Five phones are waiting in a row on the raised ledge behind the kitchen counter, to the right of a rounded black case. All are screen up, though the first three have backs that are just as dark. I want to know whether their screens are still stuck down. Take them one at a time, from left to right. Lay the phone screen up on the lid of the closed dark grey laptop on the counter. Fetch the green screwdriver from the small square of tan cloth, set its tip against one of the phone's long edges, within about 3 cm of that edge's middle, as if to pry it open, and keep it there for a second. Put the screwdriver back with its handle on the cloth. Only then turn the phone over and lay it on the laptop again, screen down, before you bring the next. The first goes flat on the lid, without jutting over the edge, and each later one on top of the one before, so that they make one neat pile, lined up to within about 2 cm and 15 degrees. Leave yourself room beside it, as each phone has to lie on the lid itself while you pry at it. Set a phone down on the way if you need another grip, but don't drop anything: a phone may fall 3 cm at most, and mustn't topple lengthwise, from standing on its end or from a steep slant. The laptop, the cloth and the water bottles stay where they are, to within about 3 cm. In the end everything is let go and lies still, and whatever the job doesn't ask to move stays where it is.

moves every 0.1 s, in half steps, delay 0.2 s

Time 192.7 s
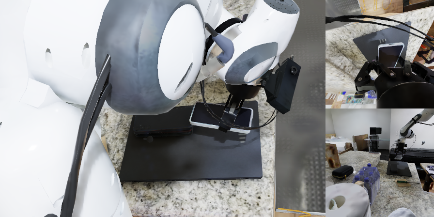C544 R492679399464593510471498404073e469543315

R517582487503476497490
R524554510502490494490
R526528522
R527510526
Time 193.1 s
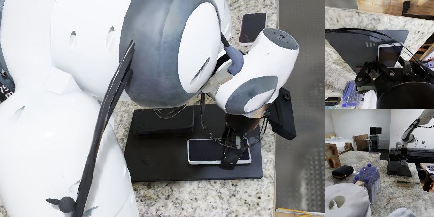C544 R489692390461592502489498401073e472545318

R526500530
R526508530
R526518530
R523518525
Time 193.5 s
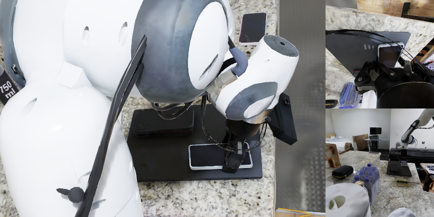C544 R490694390462592502490499401073e473546320

R518518521
R516512520
R516508520
R516504520
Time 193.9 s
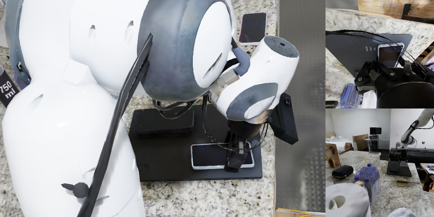C544 R491695391462593503490499401073e474547321

R516504520
R515504518
R511504510
R507504505
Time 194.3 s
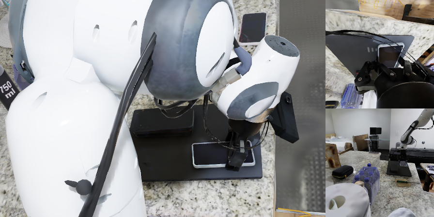C544 R492695393463593504490500401073e475548322

R504502499
R503500497
R502498494
R502500494
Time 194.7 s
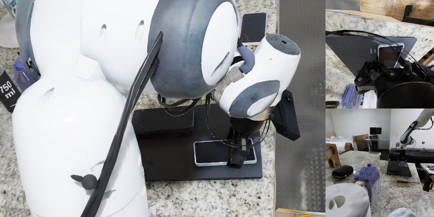C544 R493696394463593504490500400073e475548323

R501500496
R501500496
R499500496
R499500496
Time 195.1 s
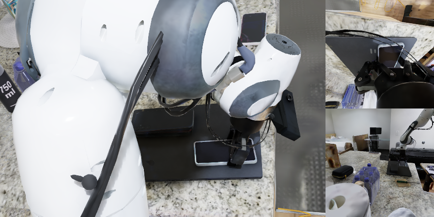C544 R493696394463593503490500401073e475548323

R499500496
R499500496
R499500496500500500515
R499500496500500500515
R499500496500500500515
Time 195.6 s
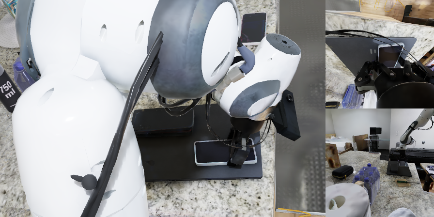C544 R493696394463593503489499401073e476548323

R497500497500500500509
R492498497
R492498499
R494498500
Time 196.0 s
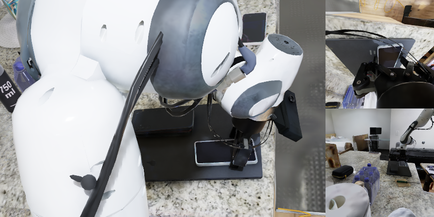C544 R494696393463593503489499401088e476548323

R493498502
R495496502
R495496502
R497496501
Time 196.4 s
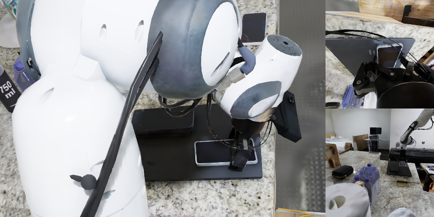C544 R493696393463593503489499401088e476548323

R497470501
R499442502
R462418506496518499500
R425402510493534495500
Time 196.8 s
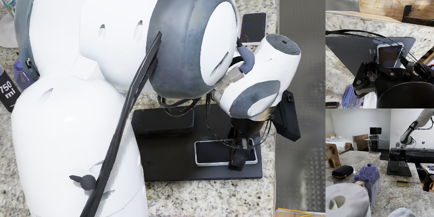C544 R493695394464593504489500401088e474547321

R378418515488552492500
R344440516487564489500
R328462519486572487460
R326476518486576487460
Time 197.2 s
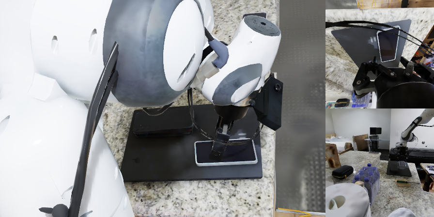C544 R483684397467594505472496404088e467543315

R332484520486580487460
R347488521487578487469
R397492517491558490479
R404496520491556490489
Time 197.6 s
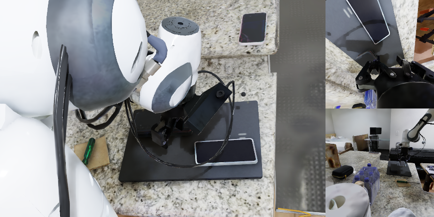C544 R455680400476597508439491421060e456540309

R439500517494542494500
R424502523492548493500
R433504521494538494500
R412508529492544493500
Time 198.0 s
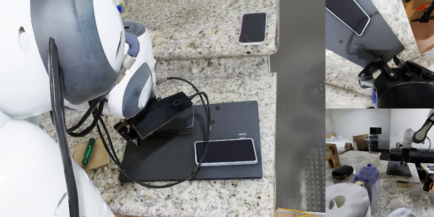C544 R440679402483598509420492440044e452539308

R422510530493538495500
R403514536491546497500
R420516536492538497500
R400520539491546497500
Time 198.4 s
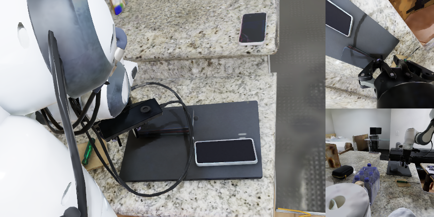C544 R427679403490599508408494460044e450540310

R421520534490536499500
R395524535487548495500
R386526537485554495500
R374526541484560492500
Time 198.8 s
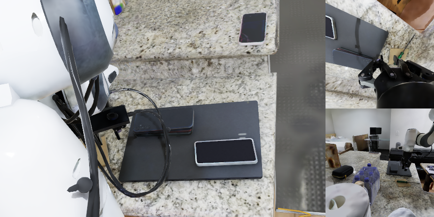C544 R414680406494600508402496479044e448542316

R390526538483550494500
R415526536485540495500
R457524534489526496500
R486522529491516495500
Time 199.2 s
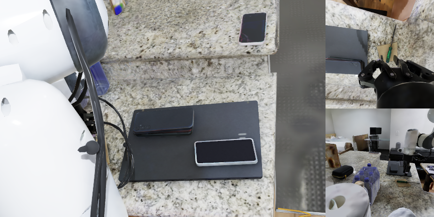C544 R397680408498600504400498503044e445545322

R502520524493508495500
R507516517495504496500
R504514514
R502512511
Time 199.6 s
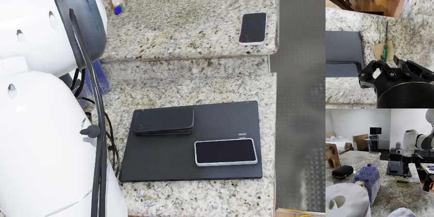C544 R394682410499600501401498511044e444548327

R501510511
R499508508
R499506504
hold
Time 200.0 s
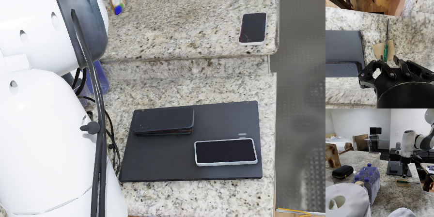C544 R394683411500600500401500512044e443549328

hold
hold
R501496498
R503496499
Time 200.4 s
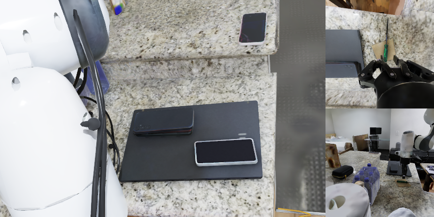C544 R394684412500600500401500512044e443550330

R503496499
R503496499
R503496499
R503496499
R503496499
R503516499
R503538497
R501560496
R497582497499502502500
R492582497
R489576501
R490552503
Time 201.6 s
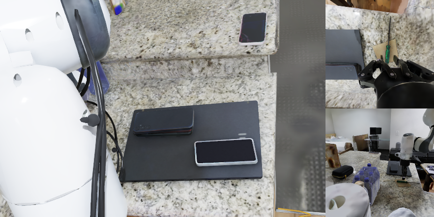C544 R395691411502600499401502512044e443552333

R490532505
R489518507
R489510509
R489510507
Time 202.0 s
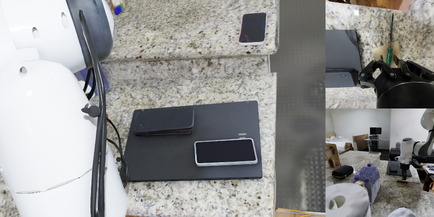C544 R395696410501600498401501512044e442554336

R492510506
R494510504
R497508503
R499504502
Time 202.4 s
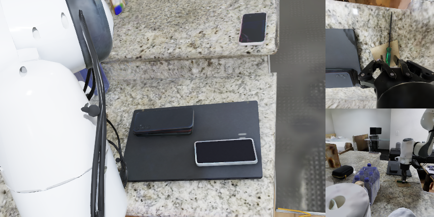C544 R394696411500600499401500512044e442554337

hold
hold
hold
hold
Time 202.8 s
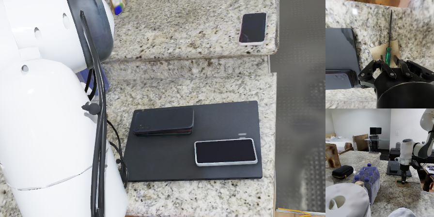C544 R394697412500600499401500512044e442555338

hold
R501498498500500500460
R501498498500500500460
R501498498500500500460
R501498498500500500469
R501498498500500500478
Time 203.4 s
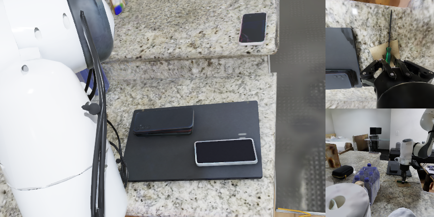C544 R394697412500600499401500512026e442555338

R501498498500500500482
R501498498500500500482
R501498498500500500482
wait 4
R501470498
R503442499
R532406507503500499490
R564380511504500499490
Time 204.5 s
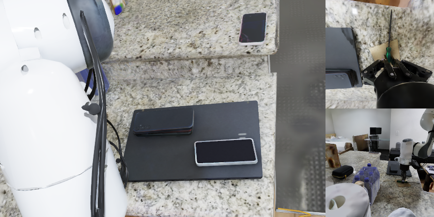C544 R394697412500600500401500512018e442554337

R611392522507498498490
R648416524511498499490
R669444525511498499490
R677464525511498499490
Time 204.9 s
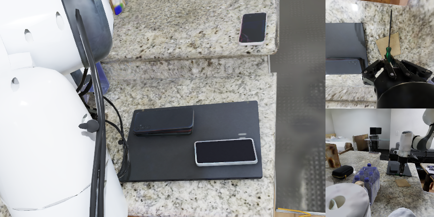C544 R405681418501600506401500513018e446548328

R673474532513496500490
R668476535515496501490
R663480537516496501490
R662482539516496501490
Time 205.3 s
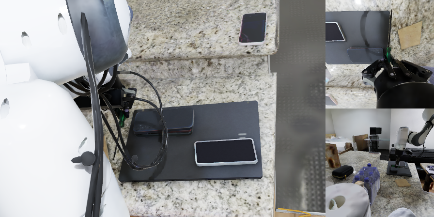C544 R429676424503599511401501514018e451545323

R661486541516496501490
R663492544516494501490
R662498546516494501490
R663504550516494501490
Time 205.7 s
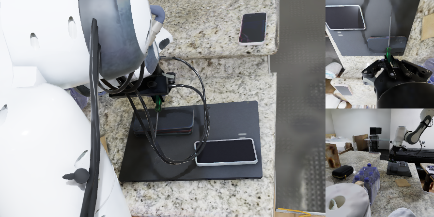C544 R455673431504598520401501514018e457544322

R659512555516496501490
R657516561516496501490
R627536550515496501490
R595556537510496501490
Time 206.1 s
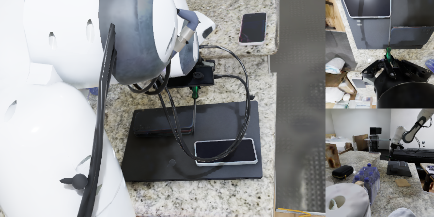C544 R480671436504596528401501513018e463546323

R550568521506496502490
R519570513503496503490
R502550511503496503490
R500530513
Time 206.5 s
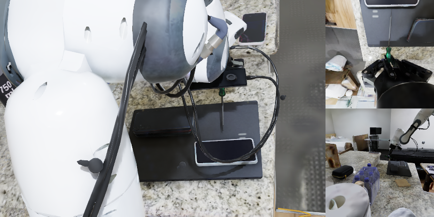C544 R495677438505595532401501513018e469549328

R500514513
R502506513
R502504511
R503506510
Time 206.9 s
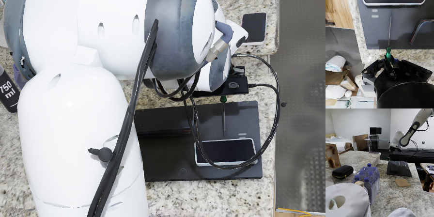C544 R494682438505594533401501512018e470551330

R504506508
R502506505
R501504503
hold
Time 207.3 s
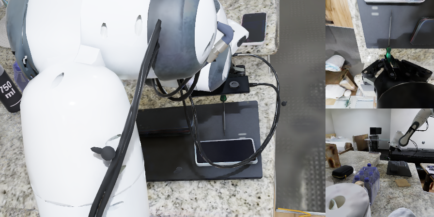C544 R495682439504594534401500511018e471552331

hold
hold
hold
R496502492
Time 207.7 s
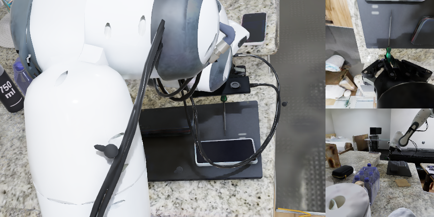C544 R495683440503594534401500511018e471552332

R494504487
R491508482500498500490
R490508480
R491508476
R494506475
R495502473
R495500471
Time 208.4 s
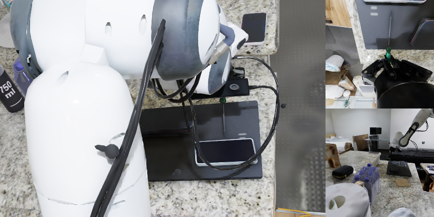C544 R494684439503594534401499510018e471552331

R496498475
R496496475
R496496475
R496496475
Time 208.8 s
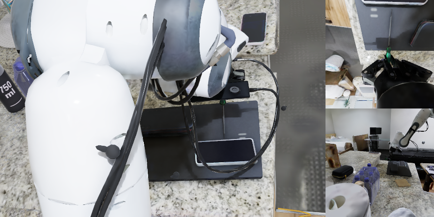C544 R494684438503594534401499510018e471552331

R496496475
R496496475
R496494480
R498492487
R500492494
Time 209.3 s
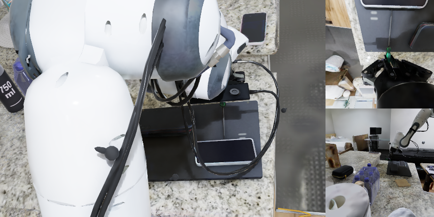C544 R493685436503594534401499510018e471551331

R501494498
hold
hold
R499504502
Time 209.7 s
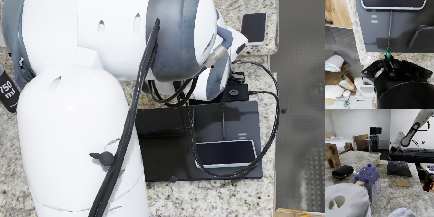C544 R493683435503594534401500510018e471550329

R499504502
R499504502
R499504502
R499504502
R499504502
R499504502
R499504502
hold
hold
hold
R500502500
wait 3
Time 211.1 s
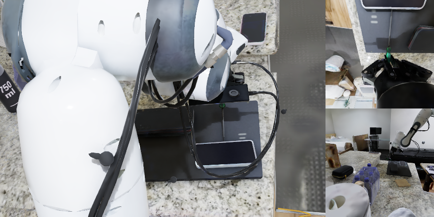C544 R493684435503594534401499510018e470550329

hold
R500500500
R501500498
hold
R501474509
R500448519
R454436510496500501490
R406430495491500501490
R359442474487502500490
R332454459485502499490
R327468442484504499490
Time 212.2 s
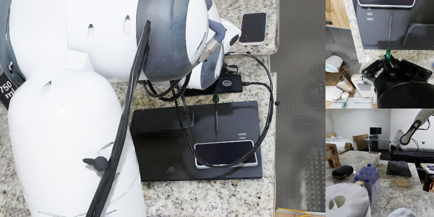C544 R486678437501595531400498509018e467549327

R335478432482504496490
R344486431482506496490
R347490434484506497490
R346498438484506497490
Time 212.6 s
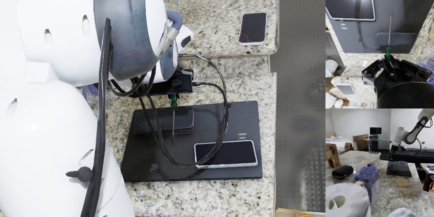C544 R458675432499598522400497508018e459545323

R347506441485504495490
R346514443485504495490
R347520447487504495490
R347528453486506497490
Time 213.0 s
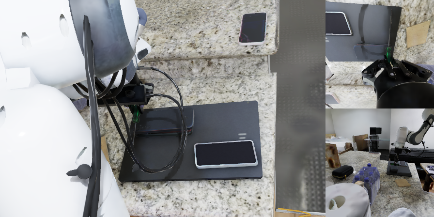C544 R433676423499599513400497509018e452544321

R346536462484506497490
R355554471486504497490
R364568478486504497490
R410586492491504497490
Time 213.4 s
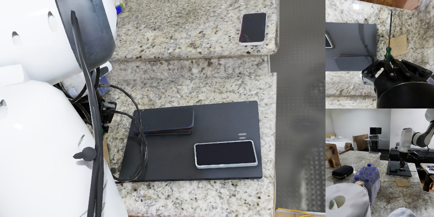C544 R408679413498600504400498510018e447545323

R452598505495504496490
R485588514499504496490
R501572522503504497490
R503544522506504496490
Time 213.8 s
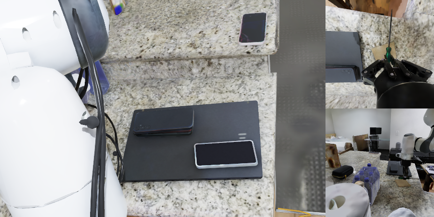C544 R393692409498600497400498510018e443551332

R502522520506504496490
R498506518508504496490
R499502516508502496490
R499502515506502496490
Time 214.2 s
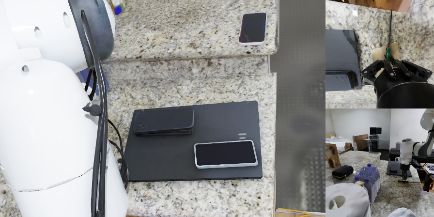C544 R394697410498600497401498510018e442555337

R502502513506502496490
R501504511505502498490
R500504506
R499504504
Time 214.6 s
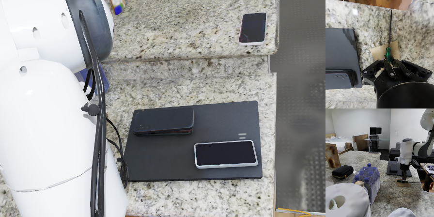C544 R394697411499600499401500511018e441555337

R500502500
hold
hold
hold
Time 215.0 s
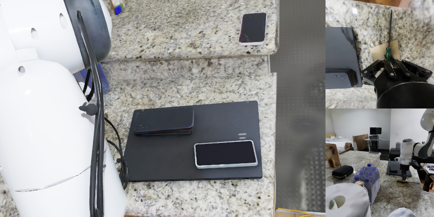C544 R394697412500600500401500511018e441555337

R500500500500500500521
R500500500500500500521
R500500500500500500521
R502500501500500500513
R502500501
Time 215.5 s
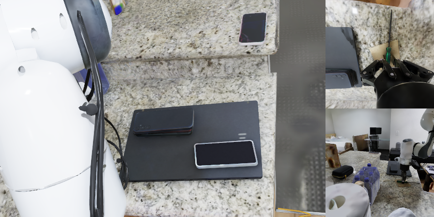C544 R394697412500600500401500511035e441555337

hold
R500500500
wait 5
R501470498500500500540
R501442498500500500540
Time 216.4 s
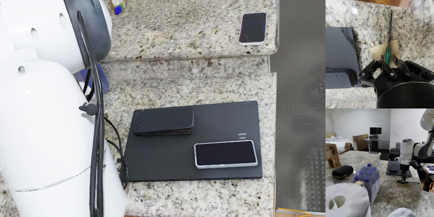C544 R394697412500600500401500512039e441555337

R533408490494512506540
R565380478487522514536
R616392464476536526527
R655416450471546534518
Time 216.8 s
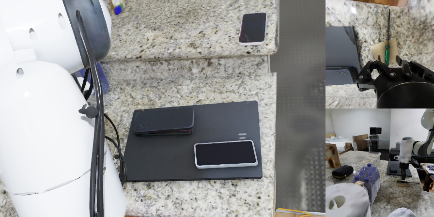C544 R395690414497600499402497517069e444552333

R678446437467552539509
R678466432467556541500
R670474432466556543500
R661476437468558544500
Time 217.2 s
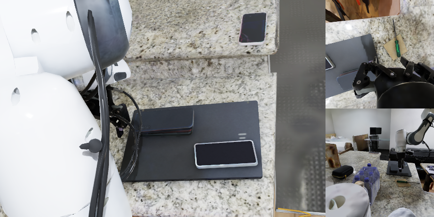C544 R417681411481598489409487540087e451546326

R656478442467558546500
R652480447469558546500
R649486454471558547500
R647492466470560549500
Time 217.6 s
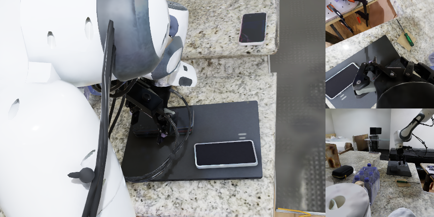C544 R448679402455587482433481572087e463546323

R646504475472560550500
R648512483472562552500
R649520486472562552500
R651524491472562552500
